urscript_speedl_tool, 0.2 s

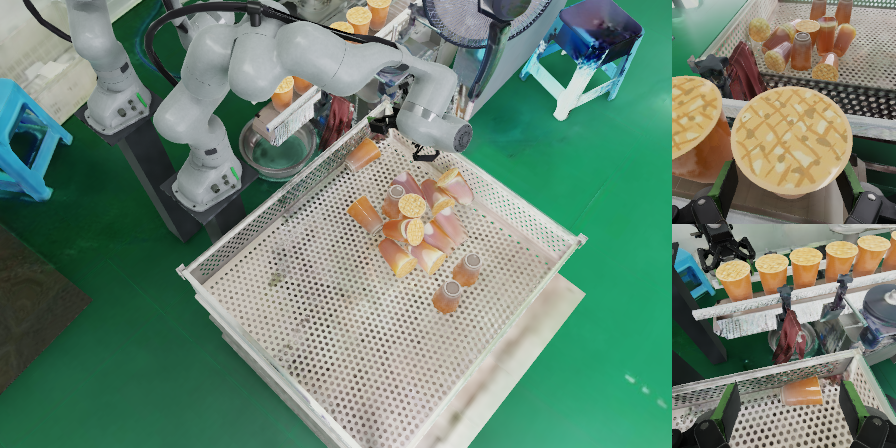R 135 1178 986, -49 54 69, 82 1 57, 88. L -187 1315 1201, 73 53 -43, -50 -1 -87, 88. Camera 1399, 0 88 47, 100 0 0

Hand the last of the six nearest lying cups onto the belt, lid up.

speedl(in_tool([0.000, 0.000, 0.000, 0.00, 0.00, 0.00]), a=5) # right
rq_move(0) # right
speedl(in_tool([0.034, 0.000, -0.156, 0.00, 0.00, 0.00]), a=5) # left
rq_move(0) # left
